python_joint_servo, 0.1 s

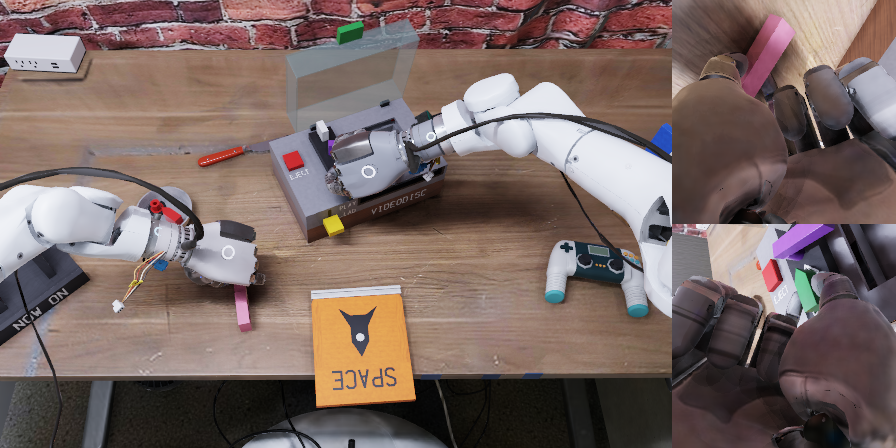R joints 14 -31 -88 -60 -113 22 -55, 629 7 112, 71 36 -60, 38 -92 -10, 13, tips -56 -153 231, -54 -173 231, -28 -145 134, -8 -148 132, 10 -153 129. L joints 13 60 62 -91 92 -49 30, 474 179 13, 41 5 -91, 22 -97 4, 15, tips -64 154 216, -64 178 217, -32 146 134, -10 144 129, 6 152 117. Camera 40 13 880, 53 1 -85, 1 -100 0
right.servo_j([0.249, -0.538, -1.532, -1.039, -1.966, 0.376, -0.953])
right.gripper.move(0.013)
right.move_thumb(-0.056, -0.153, 0.231)
right.move_index(-0.054, -0.173, 0.231)
right.move_middle(-0.028, -0.145, 0.134)
right.move_ring(-0.008, -0.148, 0.132)
right.move_little(0.010, -0.153, 0.129)
left.servo_j([0.225, 1.055, 1.082, -1.596, 1.614, -0.859, 0.517])
left.gripper.move(0.015)
left.move_thumb(-0.064, 0.154, 0.216)
left.move_index(-0.064, 0.178, 0.217)
left.move_middle(-0.032, 0.146, 0.134)
left.move_ring(-0.010, 0.144, 0.129)
left.move_little(0.006, 0.152, 0.117)

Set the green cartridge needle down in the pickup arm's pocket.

right.servo_j([0.246, -0.535, -1.535, -1.030, -1.967, 0.373, -0.959])
right.gripper.move(0.000)
right.move_middle(-0.028, -0.144, 0.134)
left.gripper.move(0.000)
